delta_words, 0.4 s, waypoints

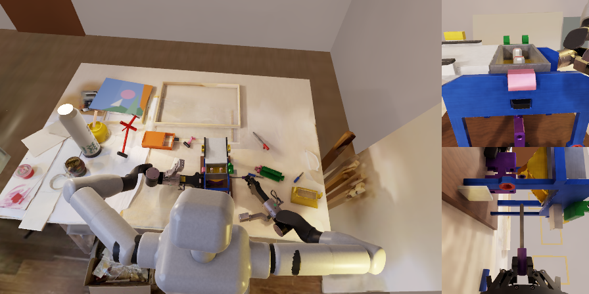R 151 1081 575, -56 0 83, 0 -100 0, 12. L -30 1129 578, 96 26 4, 4 1 -100, 14. Camera 1152, 2 82 57, 100 -3 0

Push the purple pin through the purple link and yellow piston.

R right 0 close 12 L right 3 up 1 tipaway 0 close 14
